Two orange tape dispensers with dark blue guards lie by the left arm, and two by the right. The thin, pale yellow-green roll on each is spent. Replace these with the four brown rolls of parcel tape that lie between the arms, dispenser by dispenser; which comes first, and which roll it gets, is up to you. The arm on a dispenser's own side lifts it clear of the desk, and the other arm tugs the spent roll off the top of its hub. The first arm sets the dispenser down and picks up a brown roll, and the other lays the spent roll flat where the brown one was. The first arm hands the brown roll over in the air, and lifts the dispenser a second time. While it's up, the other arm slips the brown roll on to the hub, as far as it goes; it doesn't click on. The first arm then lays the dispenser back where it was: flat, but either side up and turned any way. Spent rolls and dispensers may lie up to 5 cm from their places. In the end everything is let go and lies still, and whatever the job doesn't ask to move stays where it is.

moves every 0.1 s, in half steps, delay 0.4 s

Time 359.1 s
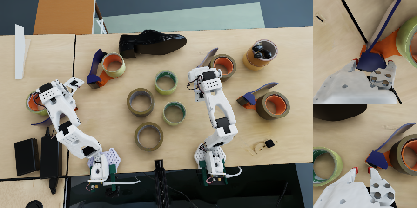C575 R537654321498590544402507482017 L421665292502600493590496456053

R484486498508464487500 L497426506532502520490
R486486498508464485500 L512424516536508522490
R486484496508464485500 L532442522528516516490
R486486496506464485500 L547456526523522511490
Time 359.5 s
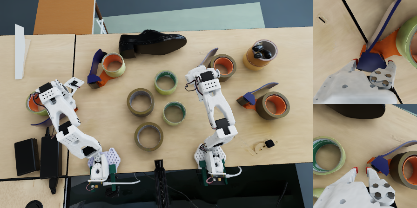C575 R533652320496589545411517457014 L421664291502600493590496456053

R484484496508464485500 L559460529523526509490
R484486496506466487500 L563468526519528506490
R486486496508468487500 L568470524518528504490
R490490499505478493500 L544478517514520504490
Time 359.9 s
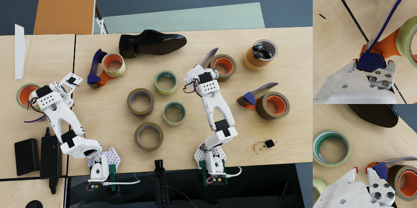C575 R530650320493588547428528437014 L424653293492599510587512452053

R492490497505480493500 L545480512514520502490
R490488497507472489500 L563480512514526500490
R490488497507478491500 L557480511514522500490
R490490497505480491500 L556482507512522499490
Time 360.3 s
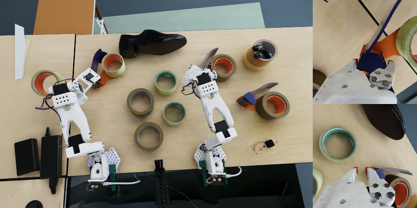C575 R527648319491587548448537423014 L438649298493598520574518436053

R490490497505474489500 L566482504512528497490
R490490497505478491500 L560482503512526497490
R490490497507478491500 L561482499512526497490
R491488495507474489500 L567482494513528495490
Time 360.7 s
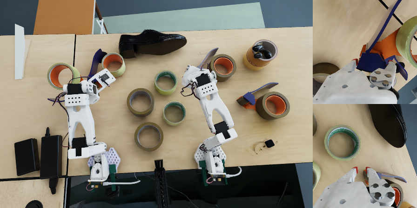C575 R525646318489587549462542417014 L447648299496597522565519427053

R493490495505480491500 L559482493513526495490
R492490497507478491500 L556482489511526495490
R490488497509474489500 L564480484511528493490
R491488495507478491500 L560482483511526493490
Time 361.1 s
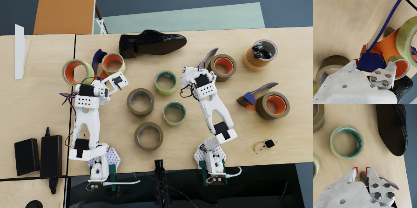C575 R523645317487586549480547414014 L459647298502597525552520417053

R491490495507478491500 L559482477511526491490
R491488495507474489500 L562480471509526491490
R493490495507478491500 L556480473509526491490
R491490495507478491500 L552480470509524489490
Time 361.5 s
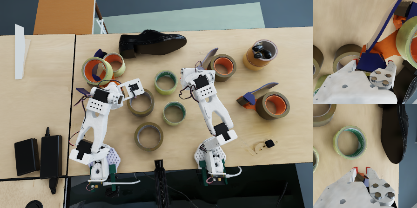C575 R521644316485585550498550413014 L471646295508596525535521409053

R489488495509472489500 L557478463510526487490
R493488495507478491500 L550478466509526489490
R493488493507478491500 L543480463507522489490
R489488493510470487500 L548476453506524485490
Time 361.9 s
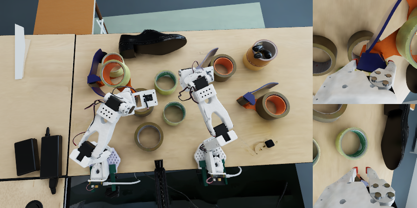C575 R519643315483585550515553416014 L482646290515596524520521404053

R493490495507478491500 L541478461508522487490
R493490493507478491500 L535478462506520487490
R489488491510470487500 L541476449504522484490
R487484490512466485500 L539478440502524484490
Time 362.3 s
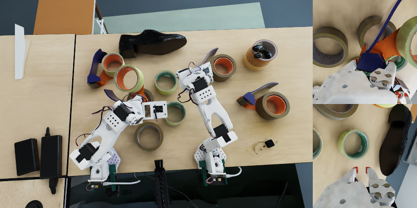C575 R517641313481584551535554423014 L491644282522595521504521402053

R489486491512466485500 L531480445500520486490
R489486489512466485500 L516498454494512497490
R489486489512466485500 L503514458491508511490
R489486491514466486500 L499510478493504507490
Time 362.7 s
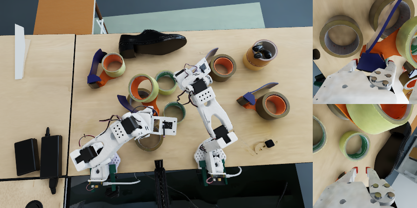C575 R515640311478584551556553436014 L499643271529594515488520403053

R489486489514466486500 L501500490
R491488489512466485500 L502492496
R491486489514468486500 L504490498501500494490
R489486489514466486500 L506488499503500492490
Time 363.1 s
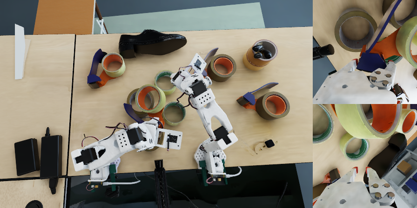C575 R513638309476583551573550454014 L501645264527596509482514403053

R490486487514466486500 L504490498503500492490
R492488487514468486500 L504490498503502494490
R494488487514468486500 L504492498
R494488487514468486500 L502494498
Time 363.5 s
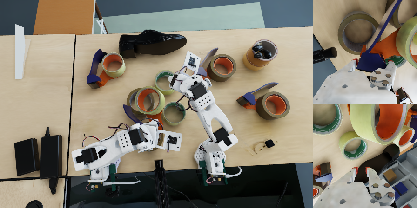C575 R511636306472582551587544478014 L500646263524597508482513403053

R492488487514466486500
R492486487516466486500
R492488487514466486500
R494488487514468486500
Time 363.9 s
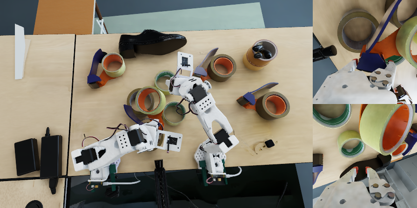C575 R509635304469581550594534503014 L501645263526596509481514403053

R494490487516468486500
R495490487516468486500
R495488487516468486500
R495490487514468486500
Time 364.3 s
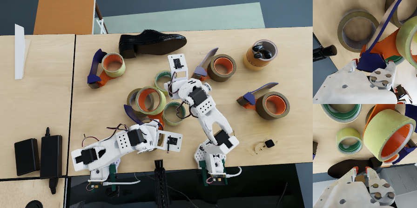C575 R508633301466580550593522529014 L501645263527596509481514403053

R494490485516468486500
R496490485516468486500
R496490485516468486500
R495490487516468486500
